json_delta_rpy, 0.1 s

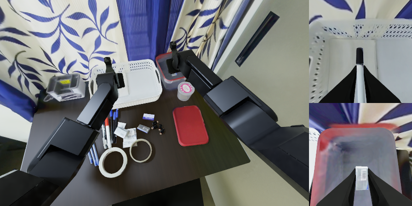R 723 -71 58, 50 16 -85, 31 -95 1, 27. L 634 225 48, 59 12 -80, 21 -98 0, 17. Base. Camera 220 24 553, 50 0 -86, 0 -100 0

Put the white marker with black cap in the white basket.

{"right": {"position": {"x": -3.7, "y": 0.4, "z": -5.4}, "rotation": {"roll": -0.5, "pitch": 1.5, "yaw": 0.0}, "grip": 0.15}, "left": {"position": {"x": 0.3, "y": -0.1, "z": -4.3}, "grip": 0.01}}
